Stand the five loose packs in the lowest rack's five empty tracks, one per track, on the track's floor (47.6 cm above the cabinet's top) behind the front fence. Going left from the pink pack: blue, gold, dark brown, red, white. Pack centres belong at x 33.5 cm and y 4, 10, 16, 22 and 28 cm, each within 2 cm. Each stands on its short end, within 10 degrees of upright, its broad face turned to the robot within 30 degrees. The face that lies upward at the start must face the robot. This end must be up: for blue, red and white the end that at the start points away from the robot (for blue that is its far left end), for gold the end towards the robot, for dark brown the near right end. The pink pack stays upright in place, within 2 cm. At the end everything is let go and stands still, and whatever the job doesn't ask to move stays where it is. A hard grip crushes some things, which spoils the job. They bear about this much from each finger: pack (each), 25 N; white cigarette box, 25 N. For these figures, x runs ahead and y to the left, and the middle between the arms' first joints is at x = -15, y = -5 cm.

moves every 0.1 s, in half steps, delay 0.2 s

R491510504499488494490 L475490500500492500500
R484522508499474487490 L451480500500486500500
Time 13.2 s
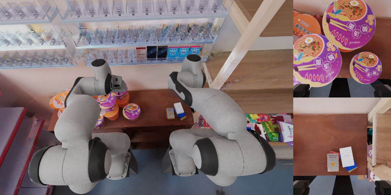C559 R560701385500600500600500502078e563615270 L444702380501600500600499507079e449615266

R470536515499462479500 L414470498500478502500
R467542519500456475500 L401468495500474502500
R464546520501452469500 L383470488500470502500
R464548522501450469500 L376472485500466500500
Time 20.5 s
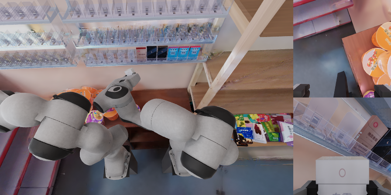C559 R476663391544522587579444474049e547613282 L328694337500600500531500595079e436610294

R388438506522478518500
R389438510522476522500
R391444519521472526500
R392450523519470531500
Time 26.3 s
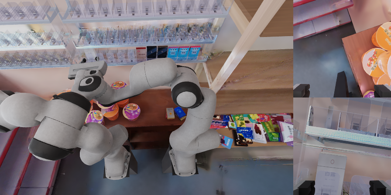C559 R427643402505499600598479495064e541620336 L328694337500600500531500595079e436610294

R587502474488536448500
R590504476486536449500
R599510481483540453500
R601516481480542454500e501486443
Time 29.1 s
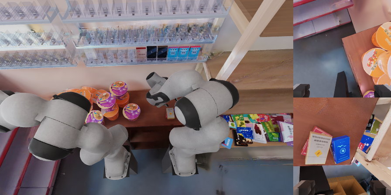C559 R548736378551583477585457531064e552610310 L328694337500600500531500595079e436610294

R502566467521524550500
R501558471518520544500
R494544482511512529500
R496536491508506518500
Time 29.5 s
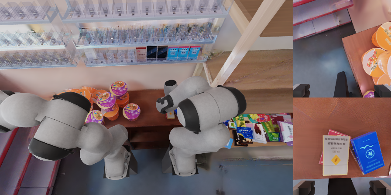C559 R549750371512598485599489508064e554609306 L328694337500600500531500595079e436610294

R496518499502502507500
R498506501
hold
hold
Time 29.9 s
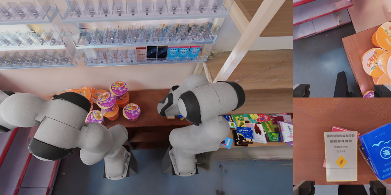C559 R548756369500599489600500502064e556610313 L328694337500600500531500595079e436610294

hold
hold
R500516500
R500530500500498500500
R500546500
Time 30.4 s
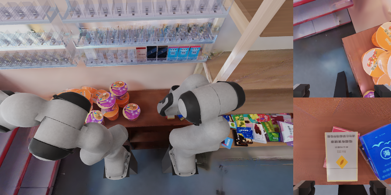C559 R548756369501599489600500503064e557610314 L328694337500600500531500595079e436610294

R500546502502498500500
R501540504
R501536502
R499524504
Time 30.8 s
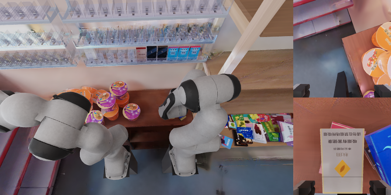C559 R548764369501599489600500504064e559613326 L328694337500600500531500595079e436610294

R495516503
R498504501
hold
hold
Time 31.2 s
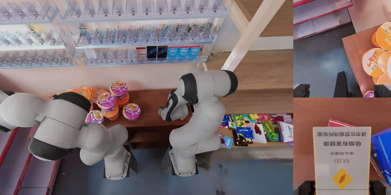C559 R548769369501599490600500505064e560616334 L328694337500600500531500595079e436610294

hold
R500502500500500500495
R500502500500500500495
R500502500500500500495
R498500500500500500495
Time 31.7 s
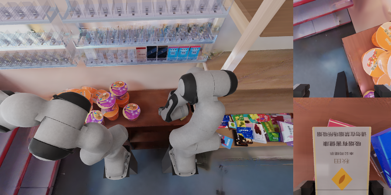C559 R548769369501599490600500505059e560616334 L328694337500600500531500595079e436610294

R498500500500500500495
R500500500500500500495
R500500500500500500495
hold
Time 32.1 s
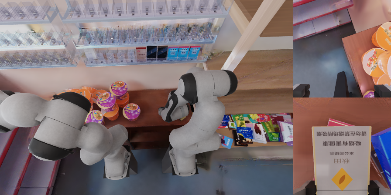C559 R548769369501599490600500504051e560616334 L328694337500600500531500595079e436610294

hold
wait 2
R500478500
R500456500
R505428505487496487500
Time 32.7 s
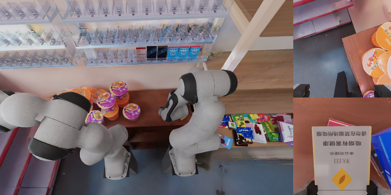C559 R548768369501599490600500504049e560615332 L328694337500600500531500595079e436610294

R504420507476492474500
R499412522467488459500
R502412525462484454500
R502412525461482449500
